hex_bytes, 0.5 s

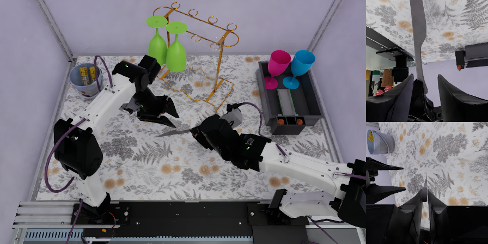R 34 748 405, -32 53 78, 64 73 -23, 6. L -42 752 443, 41 91 -10, 33 -5 94, 35. Camera 945, -1 86 50, 100 1 0

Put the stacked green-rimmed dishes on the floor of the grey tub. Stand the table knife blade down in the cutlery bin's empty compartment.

B4F8336897187BB689FFF7FE8008008187FB8009E2
